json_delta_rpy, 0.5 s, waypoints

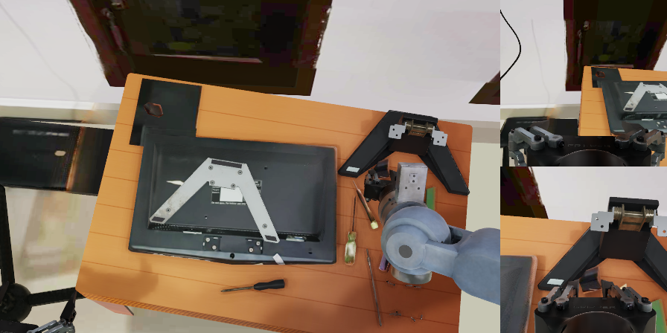R 453 -254 18, 57 -10 -82, -18 -98 0, 33. L 292 327 188, 78 -22 -59, -25 -97 4, 103. Camera 153 29 1135, 29 -3 -96, -12 -99 0

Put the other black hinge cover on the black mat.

{"right": {"position": {"x": 0.3, "y": 0.6, "z": 39.3}, "rotation": {"roll": 0.3, "pitch": 0.0, "yaw": 0.1}, "grip": 0.25}}
